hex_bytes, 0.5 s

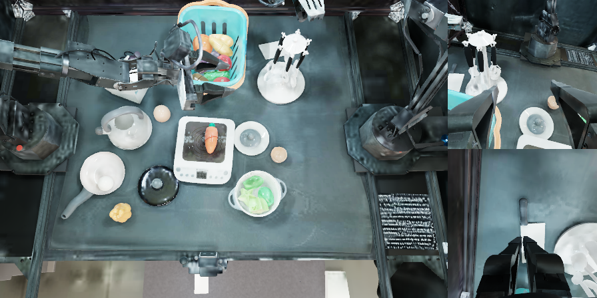R 220 765 629, -1 100 0, 20 0 -98, 0. L 12 634 362, 96 24 12, 16 -18 -97, 65. Camera 865, 1 95 30, 100 -1 0

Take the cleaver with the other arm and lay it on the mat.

85081FA6D8077FB79D6967FE8108007FA7FF7F6000
